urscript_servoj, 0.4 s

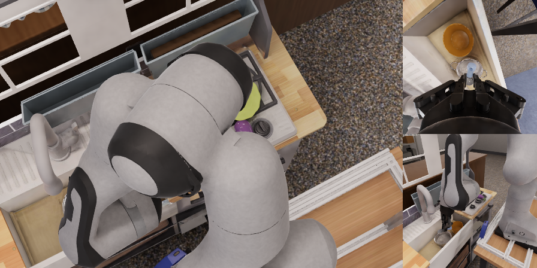R joints -10 23 40 -166 21 196 79, 304 199 -5, 10 22 -97, -89 46 1, 16. Camera -61 124 1433, 26 -13 -96, -46 -89 0
servoj([-0.1664, 0.4007, 0.6960, -2.8954, 0.3623, 3.4271, 1.3716])
rq_move(206)

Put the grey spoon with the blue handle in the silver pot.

servoj([-0.1737, 0.3936, 0.7157, -2.8939, 0.3710, 3.4204, 1.3964])
rq_move(254)
